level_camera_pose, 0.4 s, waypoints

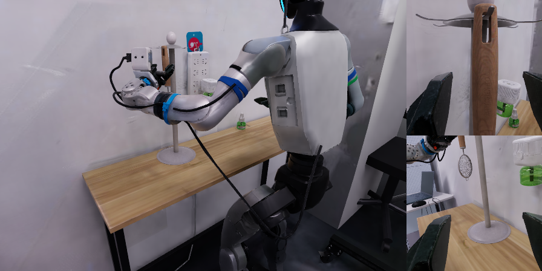R 215 233 843, -96 -19 -18, -21 12 97, 55. L -120 92 721, 33 -34 88, 93 -2 -36, 54. Camera 432, 0 40 91, 100 0 0
R554558461404481482479512597055 L470523430533466588593498464054

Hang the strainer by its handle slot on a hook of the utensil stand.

R554558461404481481479511597055 L467528418533466588594498465055
